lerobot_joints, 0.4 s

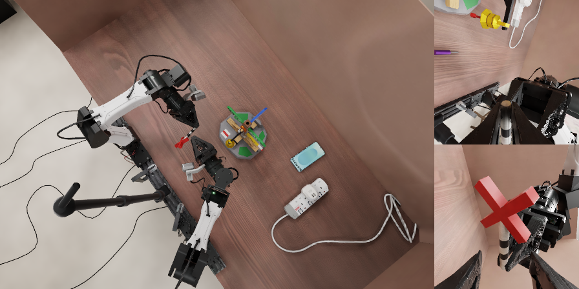R joints 33 77 39 36 -59 -83, 221 63 276, -1 100 -3, 17 4 98, 40. L joints -1 79 73 -72 59 -25, 256 108 271, 12 -86 -50, 26 -46 85, 10. Camera 181 -132 1406, 8 12 -99, 81 -58 0
{"right_j1.pos": 32.7, "right_j2.pos": 76.9, "right_j3.pos": 38.8, "right_j4.pos": 35.5, "right_j5.pos": -58.8, "right_j6.pos": -83.1, "right_grip.pos": 41, "left_j1.pos": -1.1, "left_j2.pos": 78.8, "left_j3.pos": 72.8, "left_j4.pos": -72.1, "left_j5.pos": 59.1, "left_j6.pos": -25.3, "left_grip.pos": 10}

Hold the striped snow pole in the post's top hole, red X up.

{"right_j1.pos": 34.2, "right_j2.pos": 77.7, "right_j3.pos": 39.6, "right_j4.pos": 35.0, "right_j5.pos": -56.4, "right_j6.pos": -83.3, "right_grip.pos": 41, "left_j1.pos": -1.1, "left_j2.pos": 78.8, "left_j3.pos": 72.8, "left_j4.pos": -72.1, "left_j5.pos": 59.1, "left_j6.pos": -25.3, "left_grip.pos": 0}
